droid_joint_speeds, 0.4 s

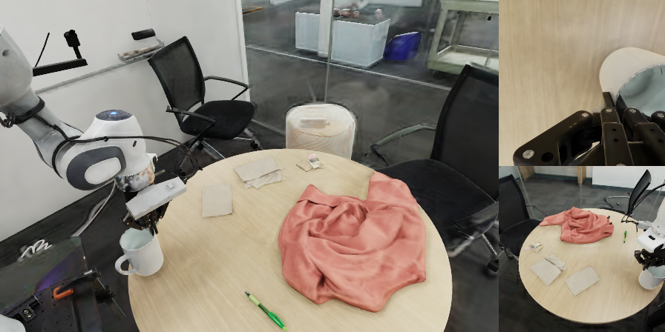R joints 13 11 2 -154 -1 162 -86, 385 106 130, -4 -1 -100, -98 -17 4, 5. Camera 342 -535 745, 39 70 -60, 83 -54 -9

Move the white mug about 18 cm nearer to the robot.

[0.01, 0.03, 0.00, -0.06, -0.01, 0.09, 0.02, 1.00]
